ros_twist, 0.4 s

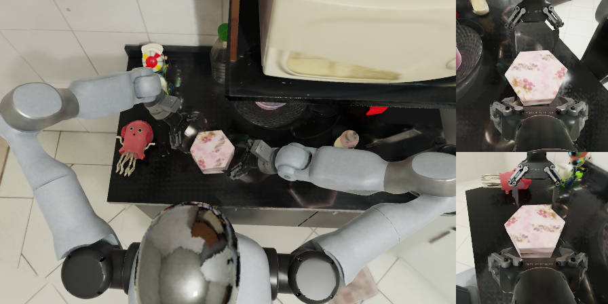R 376 -44 65, 28 60 -75, 91 -42 0, 101. L 430 69 64, -25 -49 -84, -89 45 0, 101. Camera -16 -47 1217, 34 1 -94, 4 -100 1

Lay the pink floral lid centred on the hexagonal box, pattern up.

right_twist: {linear: {x: -0.035, y: -0.075, z: 0.079}, angular: {x: 0.00, y: 0.00, z: 0.00}}
right_gripper: {position: 0.102}
left_twist: {linear: {x: 0.037, y: 0.075, z: 0.076}, angular: {x: 0.00, y: 0.00, z: 0.00}}
left_gripper: {position: 0.102}
